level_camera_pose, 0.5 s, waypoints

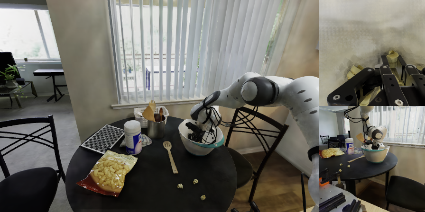R 229 713 843, -36 92 -17, -57 -8 82, 18. Camera 736, 1 42 91, 100 -2 0
R557678461464592483443492582018

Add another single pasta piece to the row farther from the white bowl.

R562666461467593483437492577003
